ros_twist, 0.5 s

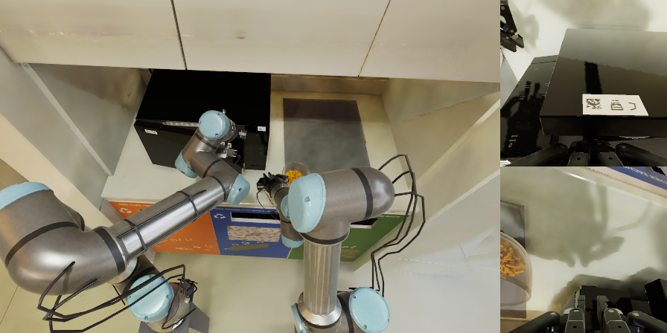R 504 -25 79, 75 25 -61, -32 95 0, 17. L 555 119 285, 58 -8 -81, 14 99 0, 0. Camera -112 35 1095, 54 1 -84, 5 -100 2

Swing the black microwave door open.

right_twist: {linear: {x: 0.018, y: -0.193, z: 0.033}, angular: {x: 0.13, y: -0.12, z: -0.35}}
right_gripper: {position: 0.045}
left_twist: {linear: {x: -0.206, y: 0.110, z: 0.001}, angular: {x: -0.01, y: 0.00, z: -0.35}}
left_gripper: {position: 0.000}
